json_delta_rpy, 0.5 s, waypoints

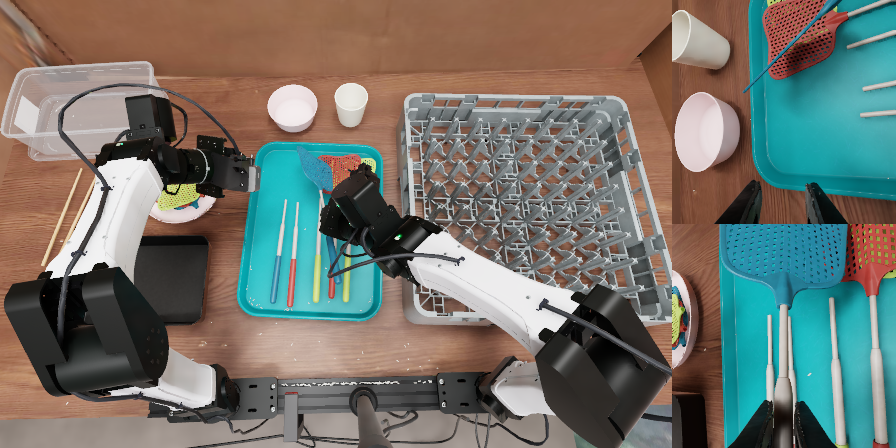R 329 47 124, 48 47 -74, -11 -80 -59, 8. L 415 200 163, 38 -58 -72, -83 13 -54, 23. Camera 70 35 793, 33 0 -94, -2 -100 -1

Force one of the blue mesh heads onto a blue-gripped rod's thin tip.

{"right": {"position": {"x": 13.4, "y": 26.4, "z": -14.4}, "rotation": {"roll": -24.0, "pitch": -11.5, "yaw": -1.5}, "grip": 0.00}, "left": {"position": {"x": 26.8, "y": 90.6, "z": -33.7}, "rotation": {"roll": 20.8, "pitch": 14.0, "yaw": 18.8}, "grip": 0.23}}
